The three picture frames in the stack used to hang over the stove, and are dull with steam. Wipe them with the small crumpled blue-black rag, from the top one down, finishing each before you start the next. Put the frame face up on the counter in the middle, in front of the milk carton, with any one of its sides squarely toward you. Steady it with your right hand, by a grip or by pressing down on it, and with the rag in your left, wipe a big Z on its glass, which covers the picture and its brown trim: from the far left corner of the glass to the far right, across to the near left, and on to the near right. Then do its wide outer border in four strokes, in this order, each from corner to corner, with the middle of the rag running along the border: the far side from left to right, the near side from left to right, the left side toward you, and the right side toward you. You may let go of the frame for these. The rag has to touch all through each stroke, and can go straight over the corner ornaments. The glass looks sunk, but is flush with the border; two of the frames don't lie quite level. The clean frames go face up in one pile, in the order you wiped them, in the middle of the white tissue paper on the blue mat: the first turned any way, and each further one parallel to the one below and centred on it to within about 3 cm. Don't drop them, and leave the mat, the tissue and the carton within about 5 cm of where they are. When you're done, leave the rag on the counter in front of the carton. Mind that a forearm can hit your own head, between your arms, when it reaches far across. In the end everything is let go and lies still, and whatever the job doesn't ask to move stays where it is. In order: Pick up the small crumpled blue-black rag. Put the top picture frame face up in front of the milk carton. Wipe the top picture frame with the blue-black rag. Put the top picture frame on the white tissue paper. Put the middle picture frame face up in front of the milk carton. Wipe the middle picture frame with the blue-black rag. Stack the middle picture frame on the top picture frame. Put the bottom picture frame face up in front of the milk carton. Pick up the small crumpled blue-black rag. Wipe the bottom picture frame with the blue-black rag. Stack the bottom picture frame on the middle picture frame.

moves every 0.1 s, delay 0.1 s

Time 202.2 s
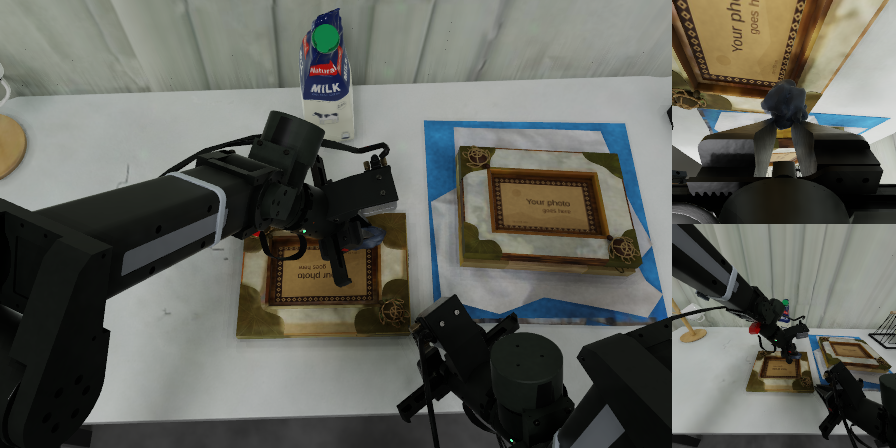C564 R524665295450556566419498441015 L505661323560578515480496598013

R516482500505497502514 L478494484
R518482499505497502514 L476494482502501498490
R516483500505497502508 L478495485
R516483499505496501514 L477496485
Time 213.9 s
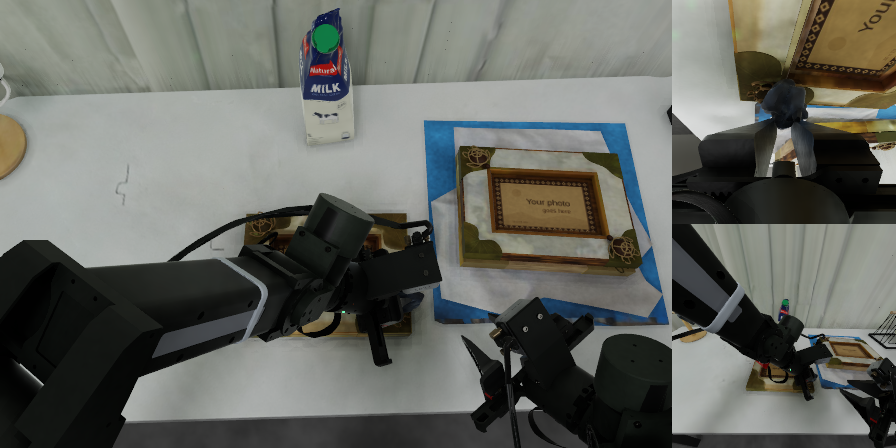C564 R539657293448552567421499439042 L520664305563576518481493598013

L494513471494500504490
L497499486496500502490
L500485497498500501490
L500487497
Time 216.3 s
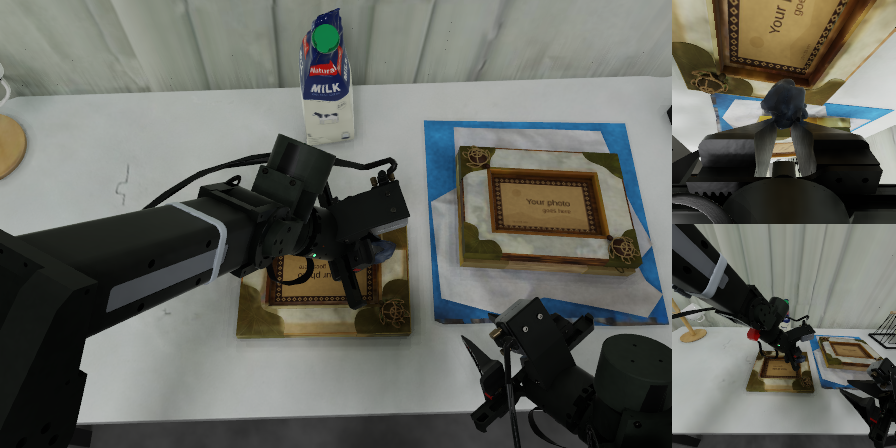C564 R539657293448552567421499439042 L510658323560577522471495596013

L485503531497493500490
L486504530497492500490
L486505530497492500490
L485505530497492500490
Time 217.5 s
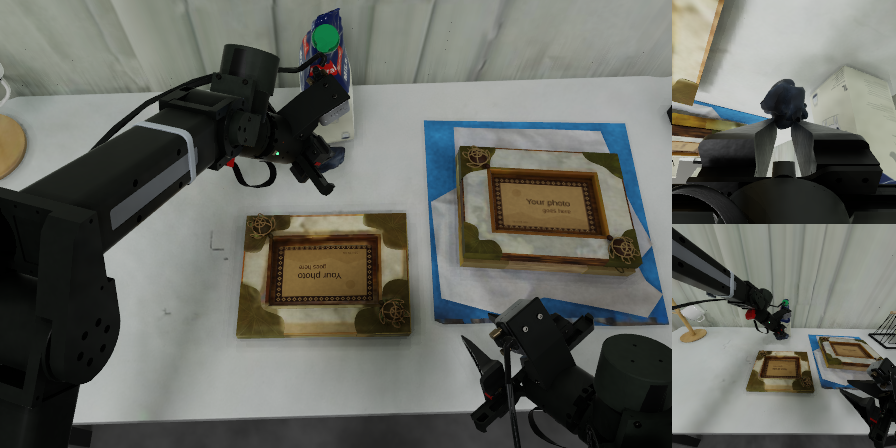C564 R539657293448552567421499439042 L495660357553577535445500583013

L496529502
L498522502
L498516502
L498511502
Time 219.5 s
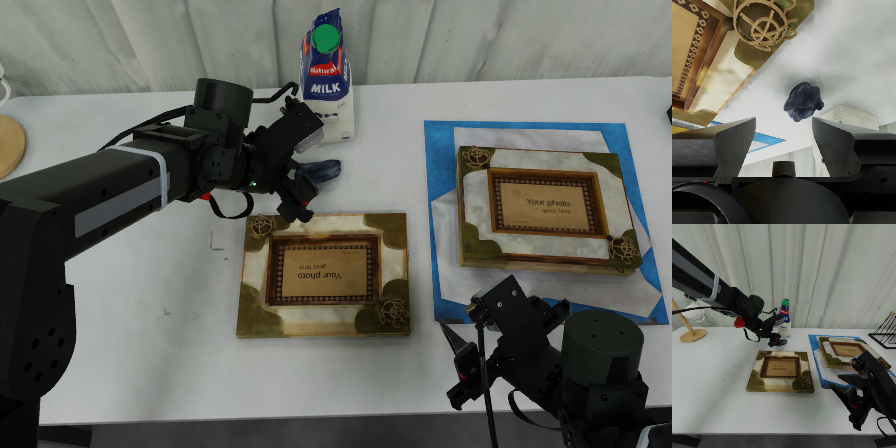C564 R533658298449557565419494442048 L487663345551578536439504579054

R490507508492505501500 L485496476500488494500
R490507509493505501505 L485496476500488494506
R490507509493504501500 L486497476500488494506
R491506509493504501500 L486496476499488495505
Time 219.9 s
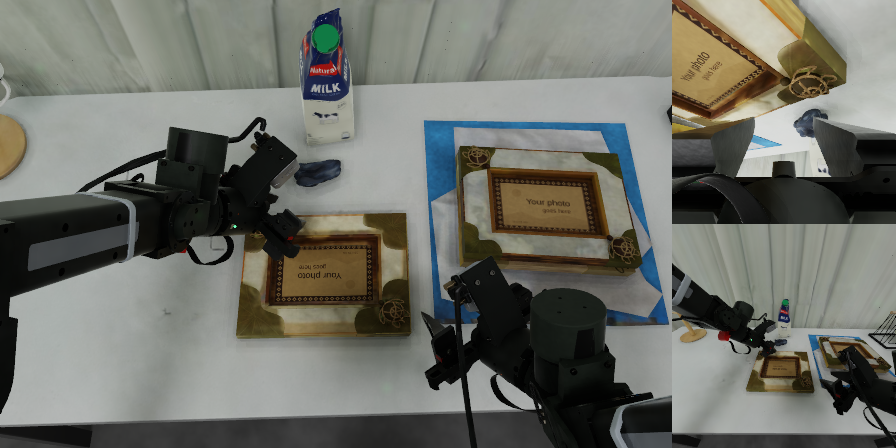C564 R529660302452562562416488447055 L480664332550576541428510569059

R490506509492504501500 L485496476499487495500
R490507509492504501506 L484496476500487494500
R490507509493504501506 L484497476500487494500
R494506504495503501500 L491496488501492496500
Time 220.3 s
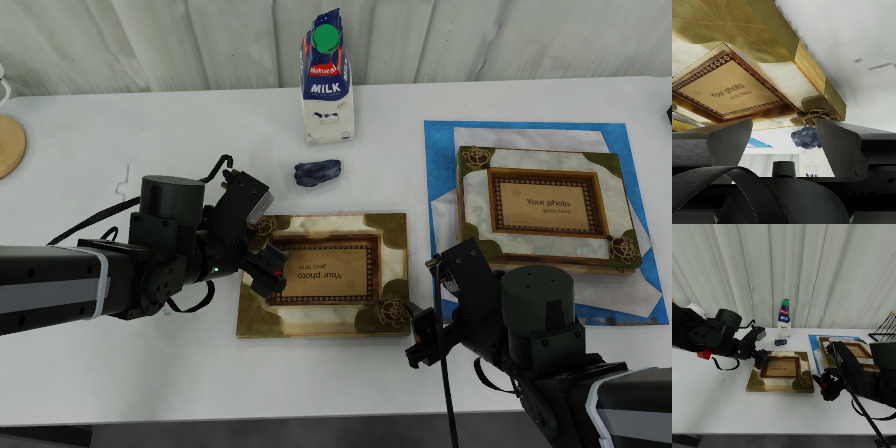C564 R525661305453566559415483451058 L476664321548575545420516558060

R495505504496502501500 L493495490501493497500
R494505506495502501500 L491496487500493497500
R493504507496502500500 L490497484500492497500
R496504503497502500500 L494496493501494497500
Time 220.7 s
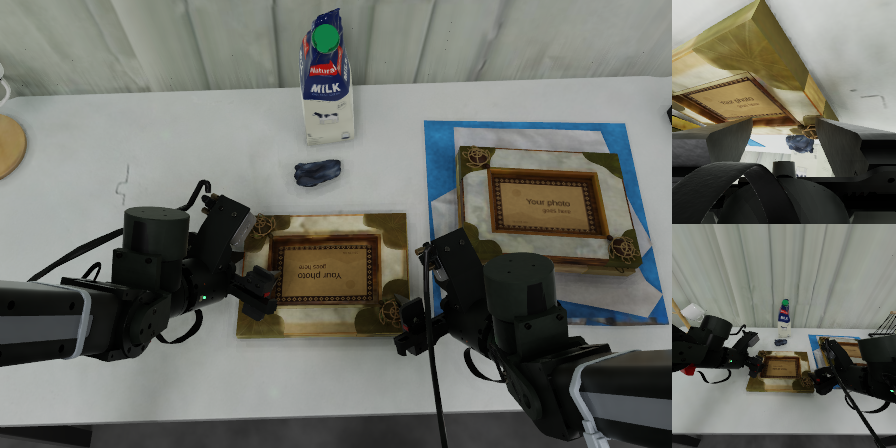C564 R522662308454568556414480454060 L472665314546574549415520549060

R497504502497502500505 L495495496501495498505
R497503503497502500506 L495496495501496498505
R497503504 L495497493500496498500
R498503503498501500500 L496497494501496498500
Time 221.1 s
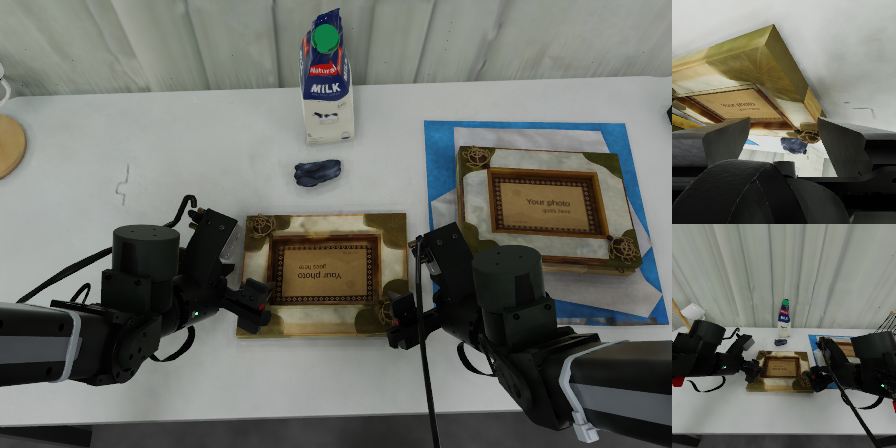C564 R521663309454570555413478456065 L470665311545574550414522545065

R498503502498501500500 L496496496501496498500
R497503502498501500500 L496496496501497498500
R497503502498502500500 L496496496501497499500
R498503502 L497496497501497499500
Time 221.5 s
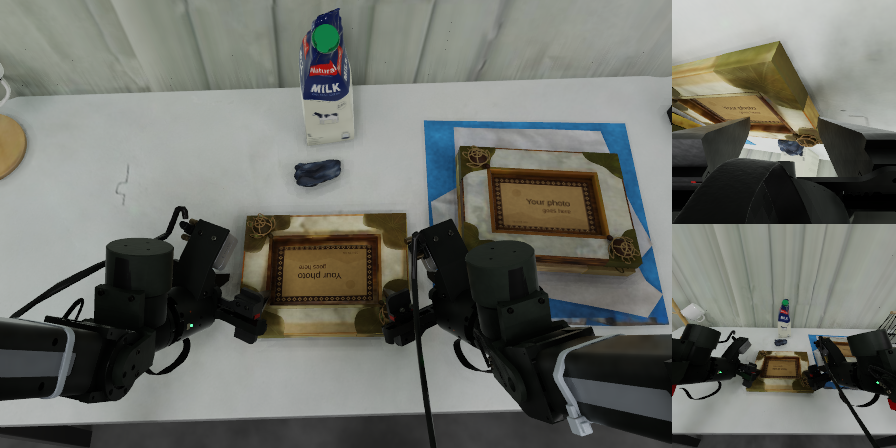C564 R520663309455571554413478456065 L469665308545573551413523543065

R499502502 L498496500
R500502501 L499496502
L500496502
R500502501 L500496502
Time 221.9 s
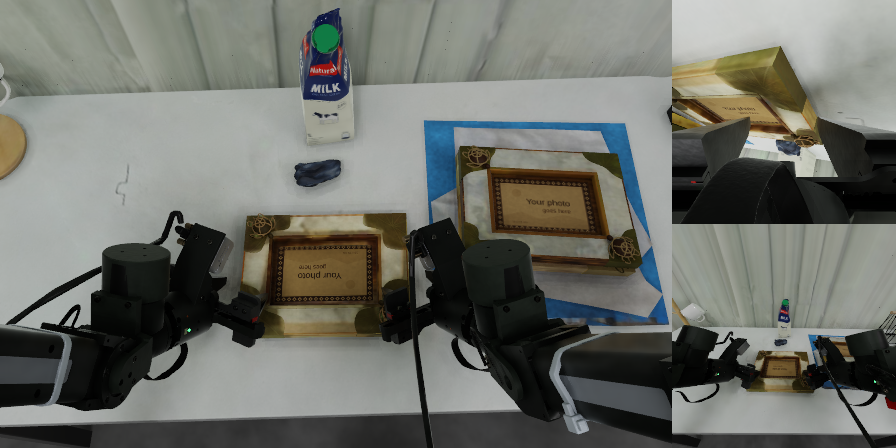C564 R520663309455571554412477457065 L469665308544573552412524541065

L500497501
hold
hold
hold
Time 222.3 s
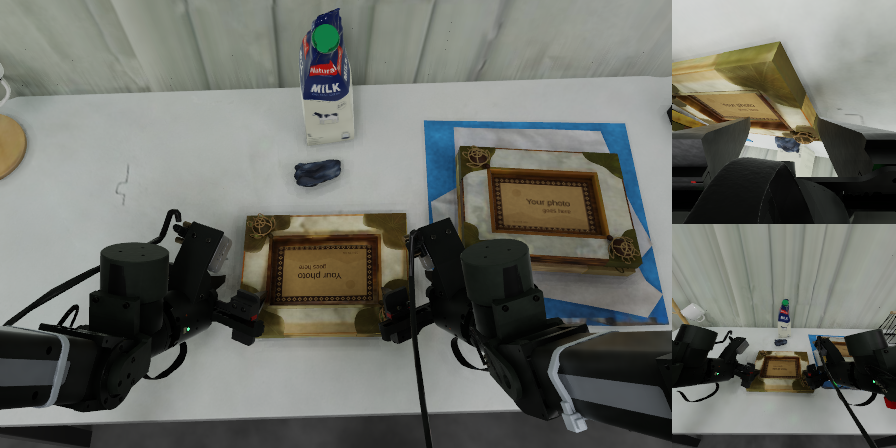C564 R520664310455571554412477458065 L469664308544573553412523541065

hold
R500508500499500500500 L500507499
R500516499 L500514499
R500518500 L501519498
R499515501 L501517500
R496509502 L504511500
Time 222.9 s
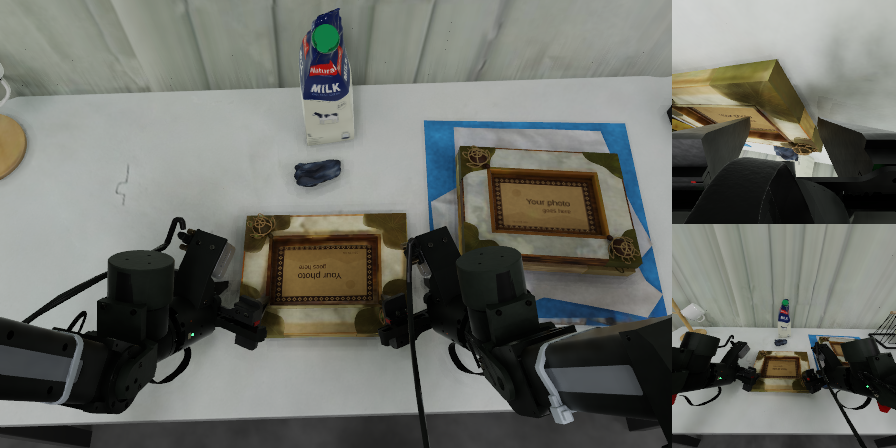C564 R520671309456573553412477458065 L469670307544573553412524541065

R493504502 L506506501
R492504500500500499500 L507505500
R494506497 L506506498
R497508495497500498500 L503508495497500502500
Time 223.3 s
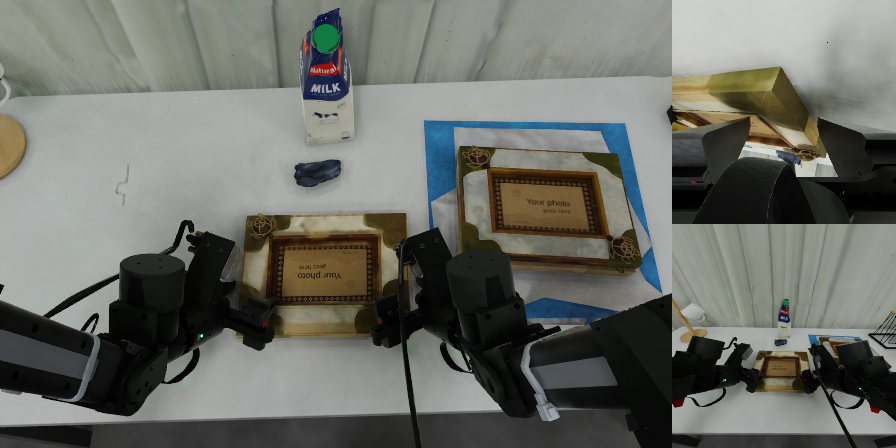C564 R517671310455571554412477458065 L471671308544571554412523541065

R499510493496500497500 L502510493496500503500
R495509491496498499500 L505509491496501501500
R491508490496497500500 L509507490496503499500
R485504488496494503500 L514504488496506497500
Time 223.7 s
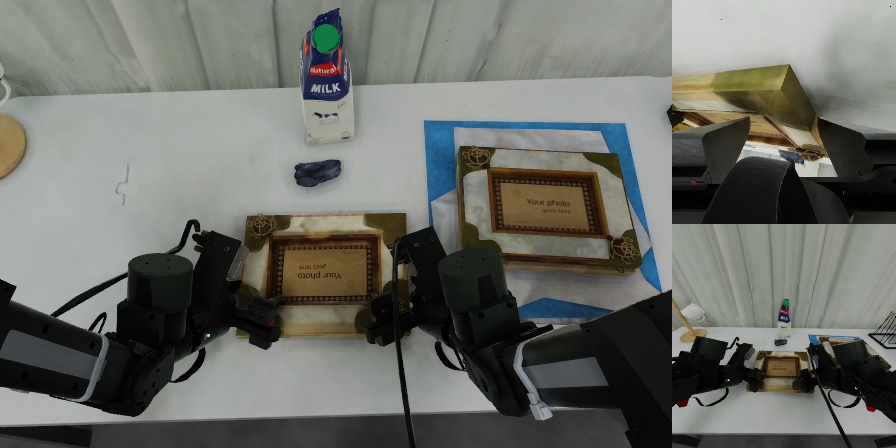C564 R516671311455571554412476458065 L473671309544571554412523541065

R480500487497491505500 L519500487496509494500
R475495486498488508500 L526496485497512491500
R467490485499485511500 L533491484498515488500
R467476488500485512500 L534476486499515488500
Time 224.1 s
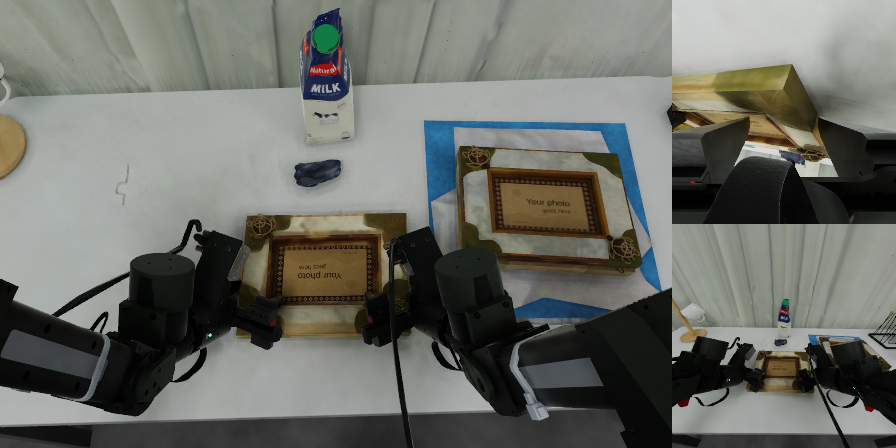C564 R515671310454571554413476457066 L473671309544571554412524541066

R466461490501485512500 L535462488501515487500
R467452491502486512500 L534454489501515487500
R467451491502486512500 L534454489501515487500
R467454489501486512500 L534457486500515488500
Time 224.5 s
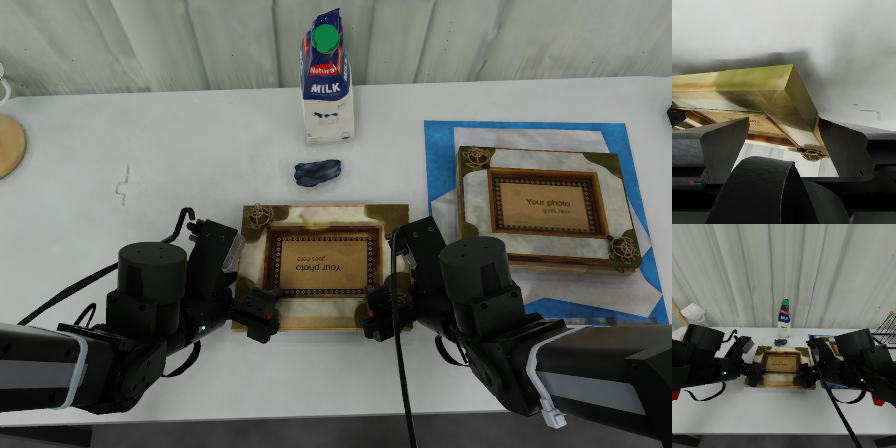C564 R515661310454571554413476457067 L473660309545571555412524541067

R467455489501486511500 L534457486500515488500
R467465490501486512500 L534468487500515488500
R467476491502486511500 L533479487500515488500
R466483490502485511500 L533486487499515488500
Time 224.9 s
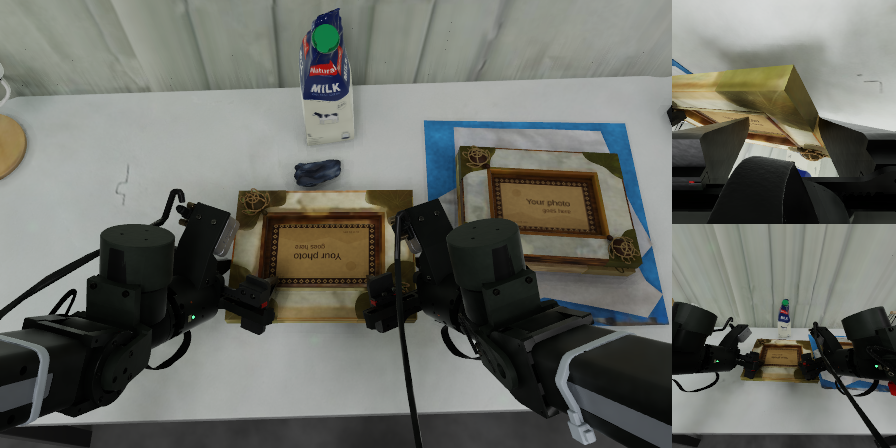C564 R515654310454571553413475458067 L473653309545571554412524542067

R466482491502485512500 L533486488500515488500
R466482492502485512500 L533485488500515488500
R466482492502486512500 L533485488501515488500
R466482492503486512500 L533485488501515488500
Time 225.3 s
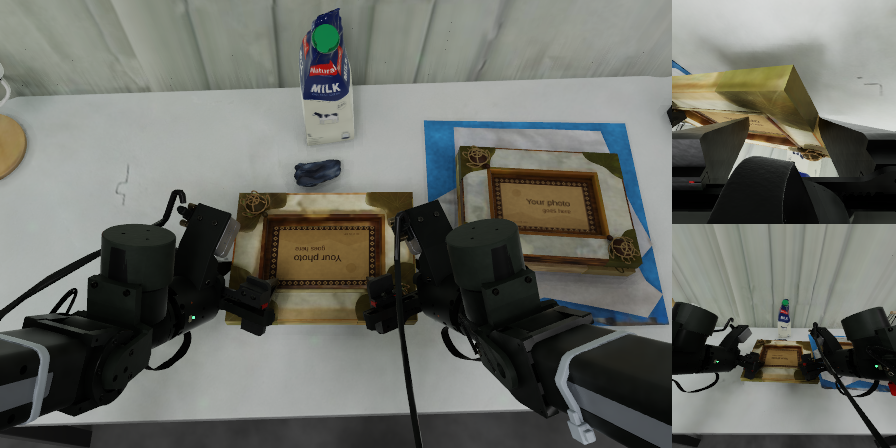C564 R515654310454572553413475458067 L473653308545571554412524541067

R466482492503486512500 L533485489501515488500
R480482496502486512500 L547484492501516488500
R493482500502486512500 L560483495501517488500
R501483502501485511500 L567483496502519487500
R500482502502484511500 L565484496502520488500
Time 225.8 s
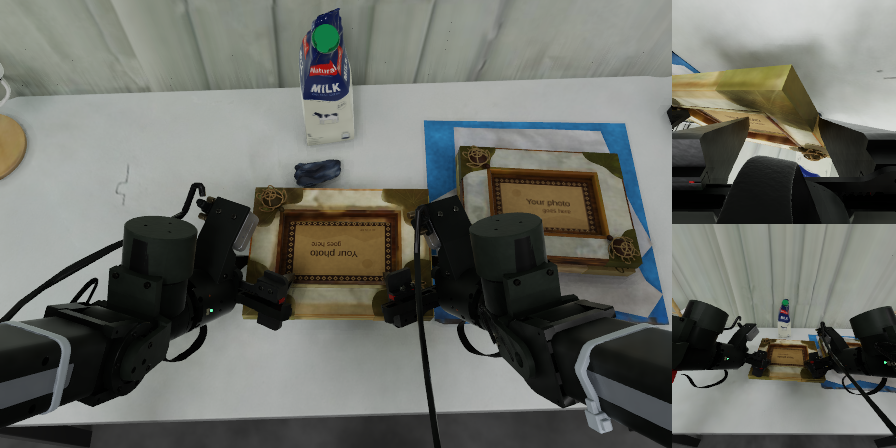C564 R523655312455573552412475460067 L481653311548570552414525545067

R499482501502484512500 L564484495502521488500
R499483501501484512500 L564483494502521488500
R499485501500484512500 L564484493501521488500
R500486501500485512500 L564484492501522488500
